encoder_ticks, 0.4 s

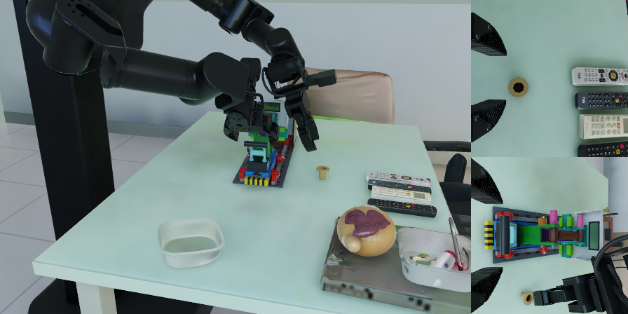R joints -43 -50 68 -98 -27 12 46, 385 -43 171, -5 77 -64, 100 6 0, 84. L joints -56 27 -76 -76 111 34 68, 522 128 110, 37 16 -92, 3 -99 -16, 61. Camera 648 -1114 556, -26 89 -37, 96 28 0
1560,1477,2827,931,1736,2189,2571,84,1405,2350,1189,1183,3314,2430,2823,61

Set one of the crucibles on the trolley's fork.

1560,1481,2829,943,1740,2182,2574,85,1476,2326,1230,1186,3264,2283,2839,61
